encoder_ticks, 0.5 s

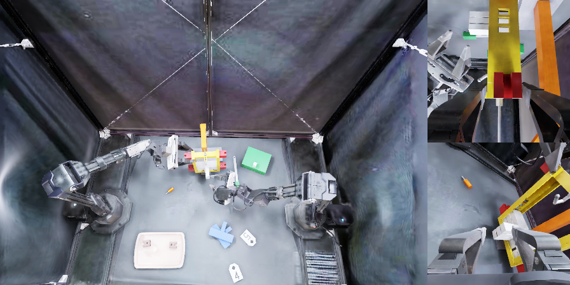R joints -9 10 46 29 -38 -57, 135 -17 93, 43 82 -37, 78 -14 61, 39. L joints 43 -6 30 127 -36 73, 217 76 198, 7 -77 -64, 100 9 0, 42. Camera -241 -32 1236, 45 1 -89, 2 -100 0
1941,2160,2573,2378,1613,1401,39,2536,1978,2388,3494,1639,2881,42

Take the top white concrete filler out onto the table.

2082,2280,2366,2949,1394,1395,40,2536,1978,2388,3494,1639,2881,0
